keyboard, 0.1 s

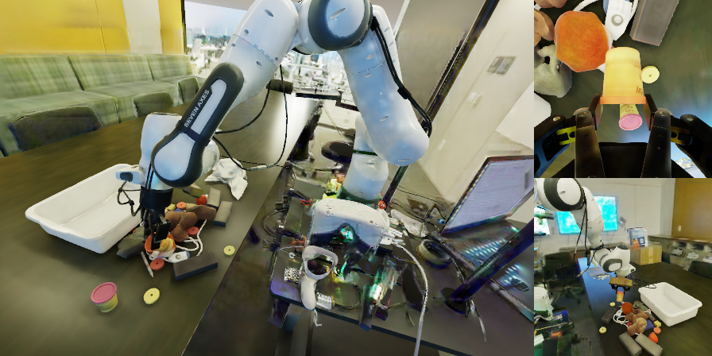R -245 503 409, -10 96 -26, 69 -12 -71, 50. Camera 634, 8 53 85, 99 -15 0

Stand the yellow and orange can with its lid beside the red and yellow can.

> f2 s13 k2 q2 j2 x40
